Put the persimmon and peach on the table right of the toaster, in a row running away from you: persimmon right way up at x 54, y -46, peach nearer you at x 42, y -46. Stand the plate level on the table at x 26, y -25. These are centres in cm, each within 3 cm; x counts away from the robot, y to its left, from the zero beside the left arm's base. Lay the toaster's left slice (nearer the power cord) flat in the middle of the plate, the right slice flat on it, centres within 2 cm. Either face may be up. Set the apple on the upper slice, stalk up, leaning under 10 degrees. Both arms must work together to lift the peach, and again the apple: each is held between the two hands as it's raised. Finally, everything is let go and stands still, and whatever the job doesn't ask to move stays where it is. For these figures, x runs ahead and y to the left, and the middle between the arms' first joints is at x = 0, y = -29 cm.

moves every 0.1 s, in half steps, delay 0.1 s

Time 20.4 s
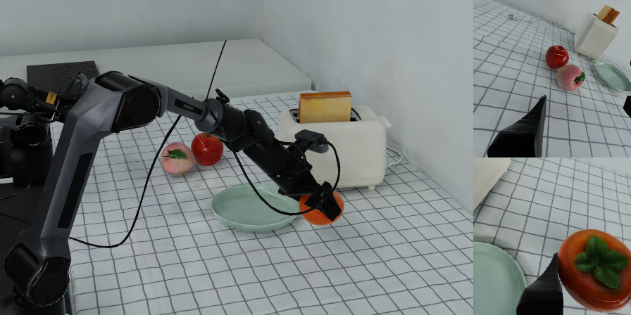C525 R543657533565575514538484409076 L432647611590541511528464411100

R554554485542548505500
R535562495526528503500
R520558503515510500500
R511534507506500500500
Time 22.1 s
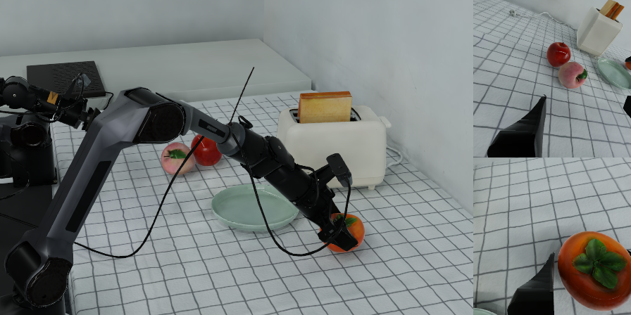C525 R552667531567573513513506401091 L432648612587548511530468410100

L519508513520518557491
R478480496 L523512514521528555489
R459458491 L526514517521536555493
R435438502496494501500 L531516514518546550489
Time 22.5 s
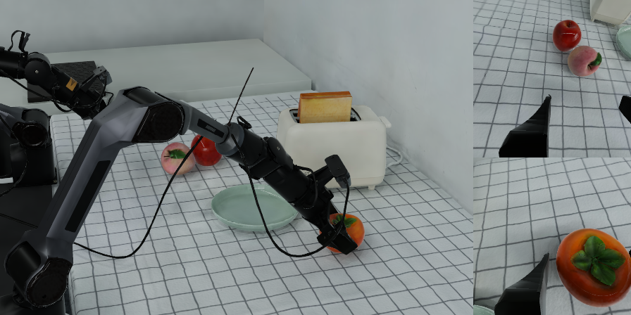C525 R550667530566574513513506401099 L434650615569572511529488405087

R420428514493488502500 L536516514515554545492
R407450546481472508494 L536518514511558538488
R403478570474458514494 L535518515506562533491
R402498584469446517491 L537518516501566521487
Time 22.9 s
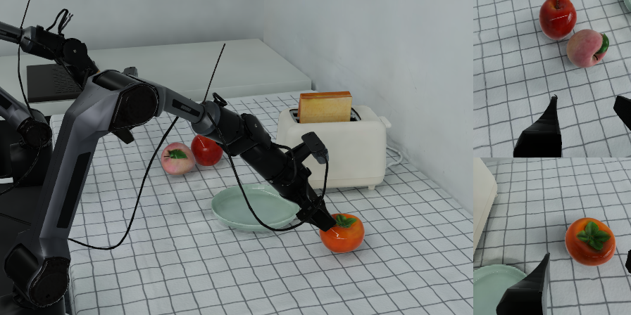C525 R538657534563576516523501403095 L440652618549587501502500400072

R404500591471442517494 L539518516498570514491
R408492592478440515492 L540518515495572503488
R410494592479438515494 L540518513493572496491
R410500590483436516493 L538514512491566487489
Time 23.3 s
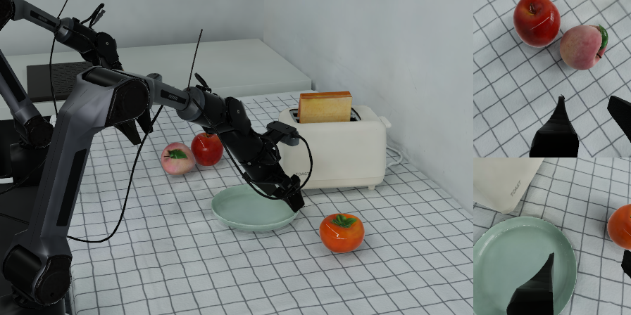C525 R523658548550584523554491416085 L446656622538591485465499406056

R409502588485434517495 L537512510490562485493
R409502586490432516493 L524506502491540487500
R409502586494432515494 L513500497494522492500
R411500586498432514493 L506498493495508497500
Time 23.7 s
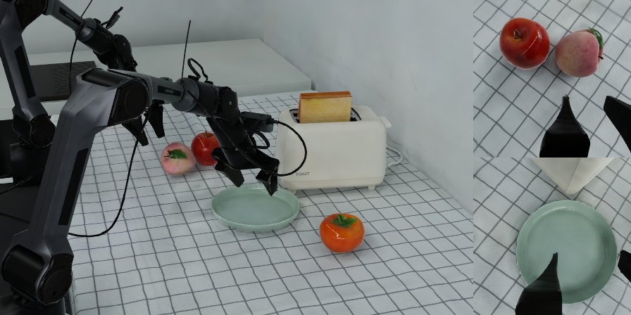C525 R509658561532589532581491442076 L452659625537588471439499421047

R412500584502432515495 L505496495
R412498584507430512493 L505496495
R412498582510430511495 L503496495
R412496582514430510493 L503498495
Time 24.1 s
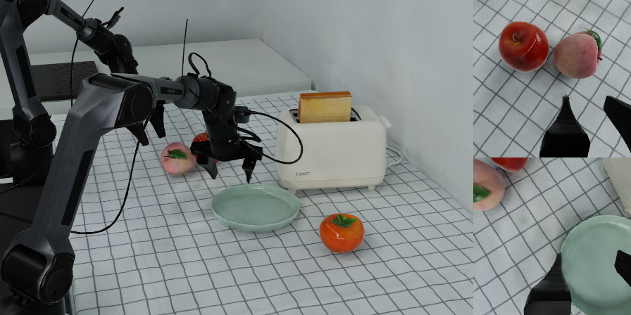C525 R496659574512590541597498476067 L452659625537588469437499422047

R411496580516432510495
R411494578523432508494
R412492576525432507495
R417492573530436506494
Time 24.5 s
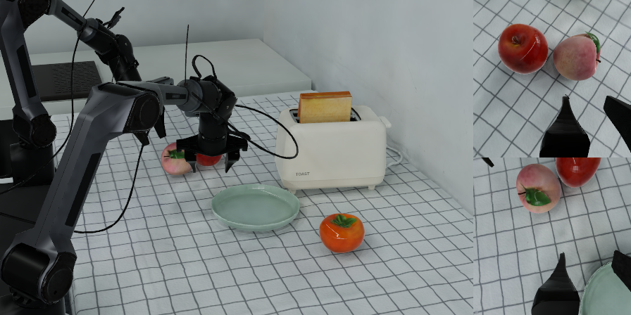C525 R484659586491586551599503513059 L452658624537587468437498422047

R420490570530438506500
R440490548522458504500
R462488527514476504500
R476488512505490503500
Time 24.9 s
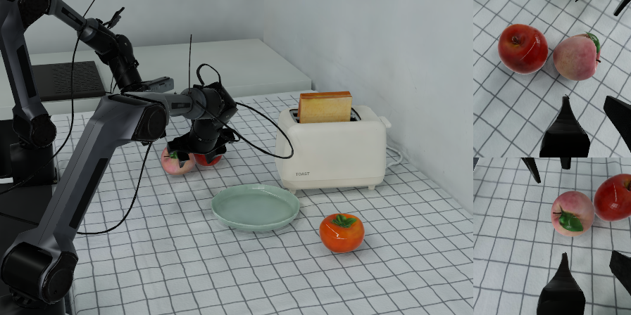C525 R475660595475578557592500540055 L452658624537587468437498422047

R483488508503494503500
R484490506503496503500
R482490504501496504500
R484492504
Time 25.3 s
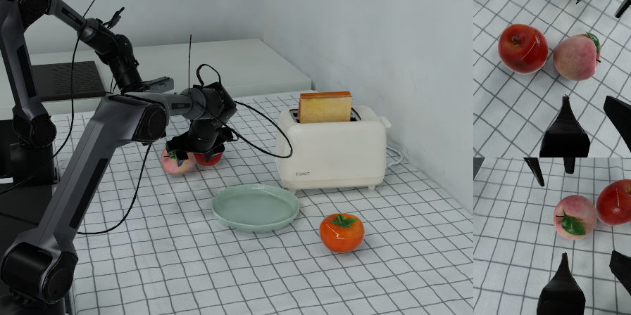C525 R474659596474577558591500542055 L452658624537587468437498422047

R489494503
R495498503
hold
hold
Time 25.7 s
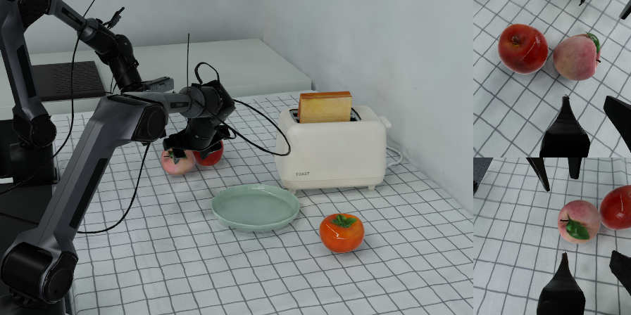C525 R473658597472577557590501543055 L452658624537587468437498422047

hold
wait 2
R499520510 L509522496
R497542520 L518542494
R497560528 L525558492
